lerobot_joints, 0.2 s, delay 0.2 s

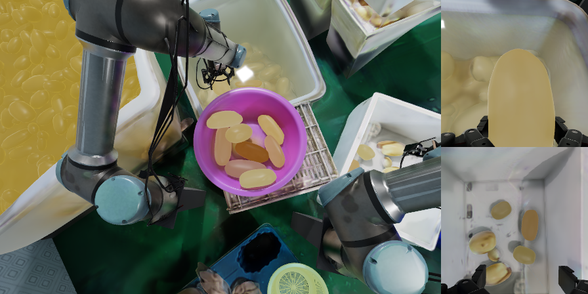R joints 34 -41 127 -176 -90 -40, 360 -598 453, -1 0 -100, 26 97 0, 88. L joints 75 -32 93 -128 -103 -42, 539 236 440, -43 -12 -90, -48 87 11, 79. Camera 81 12 1414, 17 16 -97, 22 -97 -12
{"right_j1.pos": 34.5, "right_j2.pos": -40.8, "right_j3.pos": 127.1, "right_j4.pos": -176.0, "right_j5.pos": -90.2, "right_j6.pos": -40.3, "right_grip.pos": 100, "left_j1.pos": 75.0, "left_j2.pos": -32.3, "left_j3.pos": 93.4, "left_j4.pos": -128.1, "left_j5.pos": -103.3, "left_j6.pos": -42.0, "left_grip.pos": 90}

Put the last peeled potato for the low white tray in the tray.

{"right_j1.pos": 34.5, "right_j2.pos": -40.8, "right_j3.pos": 127.0, "right_j4.pos": -175.9, "right_j5.pos": -90.2, "right_j6.pos": -40.3, "right_grip.pos": 100, "left_j1.pos": 75.2, "left_j2.pos": -29.2, "left_j3.pos": 92.1, "left_j4.pos": -130.1, "left_j5.pos": -103.1, "left_j6.pos": -42.0, "left_grip.pos": 44}
